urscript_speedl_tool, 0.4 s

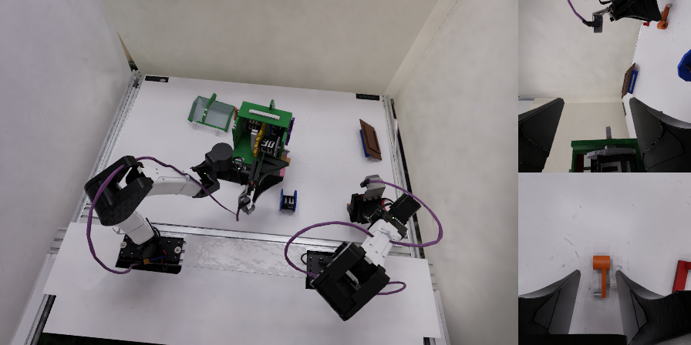R 349 874 333, -17 63 76, 98 2 21, 45. L 80 718 376, 97 6 -22, -8 99 -7, 83. Camera 922, 2 88 47, 100 -2 0

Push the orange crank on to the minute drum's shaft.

speedl(in_tool([-0.017, -0.001, 0.028, -0.01, 0.01, 0.00]), a=5) # right
rq_move(125) # right
speedl(in_tool([0.000, 0.000, 0.000, 0.00, 0.00, 0.00]), a=5) # left
rq_move(11) # left
